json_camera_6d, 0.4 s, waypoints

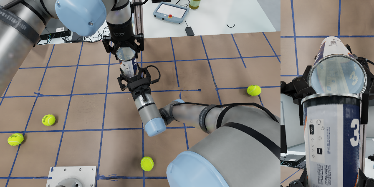R -53 -124 609, -37 -84 40, 93 -36 10, 74. L -54 -150 533, 5 42 91, 100 -5 -3, 76. Camera 784, -6 -41 -91
{"right": {"position": [-0.053, -0.124, 0.609], "rotation": [-0.057, -0.412, -0.909, 0.928, -0.359, 0.104], "gripper": 0.074}, "left": {"position": [-0.054, -0.150, 0.533], "rotation": [-0.027, -0.908, 0.418, 0.998, -0.046, -0.035], "gripper": 0.076}}

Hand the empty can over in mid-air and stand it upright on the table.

{"right": {"position": [0.013, -0.084, 0.599], "rotation": [-0.051, -0.449, -0.892, 0.938, -0.328, 0.111], "gripper": 0.088}, "left": {"position": [-0.059, -0.148, 0.533], "rotation": [-0.027, -0.908, 0.418, 0.998, -0.046, -0.035], "gripper": 0.036}}
